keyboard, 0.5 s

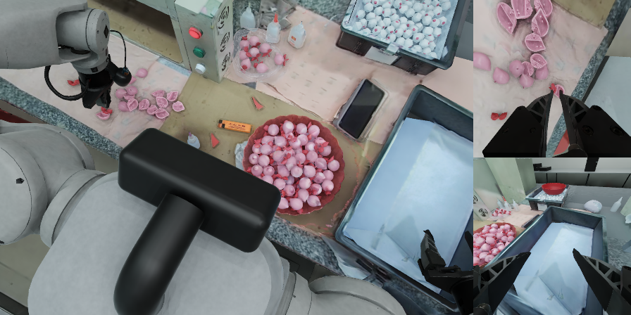R 413 691 18, 7 58 81, 99 4 -11, 82. L -331 820 352, -14 97 -18, -13 -20 -97, 16. Camera 875, 0 97 25, 100 0 0

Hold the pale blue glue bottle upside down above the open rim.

L> d5 r3 s5 i1 q1 l2 z34
